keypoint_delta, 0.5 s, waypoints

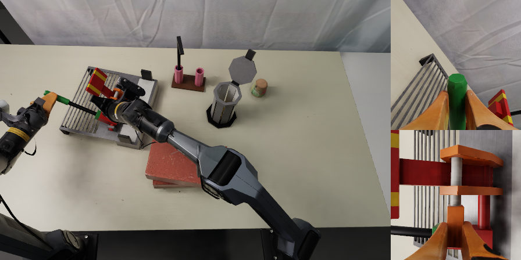R -227 739 395, -51 74 44, 76 63 -17, 15. L -393 697 408, 27 22 93, 49 -87 7, 18. Camera 847, 5 91 41, 100 -5 0

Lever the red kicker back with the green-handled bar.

R503499512504503501497497503 L500500500491516499509484501
